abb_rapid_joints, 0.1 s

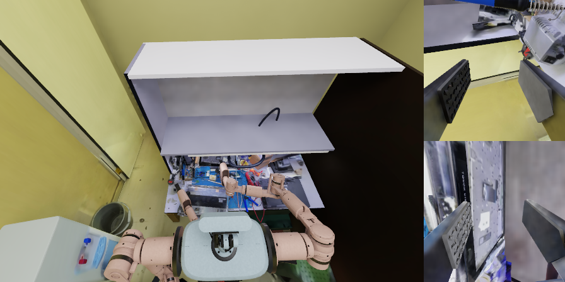R joints -36 95 6 -74 -11 72 -2, 610 -39 91, 90 12 -43, 43 -2 90, 52. L joints -64 -108 154 -109 105 86 27, 389 283 156, 83 49 -28, -29 -5 -96, 50. Camera -66 37 1241, 63 -1 -78, -3 -100 -1
T_ROB_R: MoveAbsJ [-36.0,95.2,5.5,-73.9,-10.7,71.5,-2.4], vmax, fine, tool0;
T_ROB_R: g_MoveTo 51.9;
T_ROB_L: MoveAbsJ [-63.8,-108.0,153.9,-108.8,104.6,85.7,27.4], vmax, fine, tool0;
T_ROB_L: g_MoveTo 49.6;

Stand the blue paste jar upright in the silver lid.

T_ROB_R: MoveAbsJ [-36.2,95.5,6.4,-73.5,-10.1,70.9,-1.3], vmax, fine, tool0;
T_ROB_R: g_MoveTo 50.6;
T_ROB_L: g_MoveTo 49.8;
